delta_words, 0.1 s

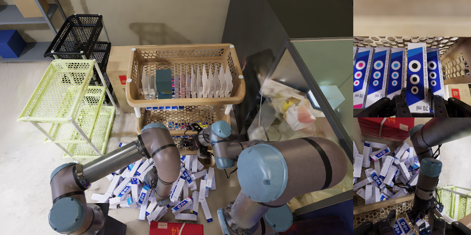R 50 980 467, -45 88 15, -89 -46 1, 63. L -90 1188 656, -2 34 94, -100 1 -3, 41. Camera 1028, 0 83 56, 100 1 0

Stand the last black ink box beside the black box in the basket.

R right 0 tipaway 0 close 1 L down 8 away 19 tipaway 0 close 40
